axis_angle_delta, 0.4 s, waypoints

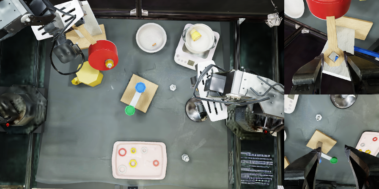R 58 -185 264, 0 4 -100, -98 -22 -1, 41. L 267 184 266, 26 -21 -94, -36 89 -29, 36. Camera 3 -17 860, 9 -1 -100, 3 -100 1

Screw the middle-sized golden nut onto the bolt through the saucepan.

right rotation: 0.98 -0.22 0.00 0.1; gripper: 4.2
left position: 1.3 0.4 -0.8; rotation: 0.53 -0.84 0.08 1.3; gripper: 0.0
